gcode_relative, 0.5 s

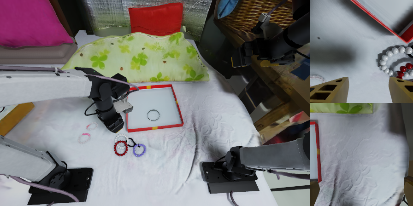R 278 -353 309, 47 0 -88, 1 -100 1, 94. L 190 149 67, -3 2 -100, -73 -69 1, 43. Camera -75 -1 556, 61 -6 -79, -5 -100 3

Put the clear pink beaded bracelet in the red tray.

T1 G91 G1 X0.0 Y0.0 Z0.0 A0.0 B0.0 C0.0 S94.0
T2 G91 G1 X-25.4 Y64.1 Z-1.7 A-0.3 B0.1 C-2.0 S32.4
